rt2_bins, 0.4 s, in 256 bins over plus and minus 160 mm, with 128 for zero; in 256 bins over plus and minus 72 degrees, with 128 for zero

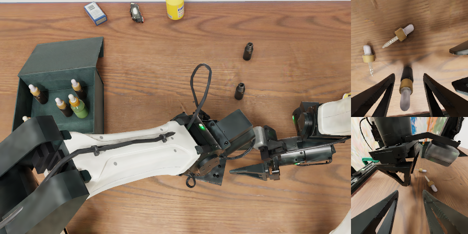R 222 -90 61, -9 96 -28, 100 9 -1, 49. L 207 -16 43, 17 -4 -98, -19 -98 0, 56. Camera 6 -4 711, 44 7 -90, 5 -100 -5

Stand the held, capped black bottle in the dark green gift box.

0 128 128 128 128 128 128 114 128 129 128 128 128 128 97
